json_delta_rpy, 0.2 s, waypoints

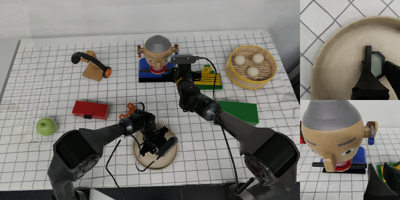R 457 -107 203, 84 1 -54, 1 -100 0, 19. L 182 -15 17, -25 -23 -94, -68 73 0, 31. Camera 4 3 857, 44 1 -90, -3 -100 -3

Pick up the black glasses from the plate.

{"right": {"position": {"x": -4.5, "y": 6.4, "z": 9.8}, "rotation": {"roll": -2.9, "pitch": -0.9, "yaw": 6.7}, "grip": 0.58}, "left": {"position": {"x": -0.3, "y": 0.3, "z": 0.0}, "grip": 0.25}}
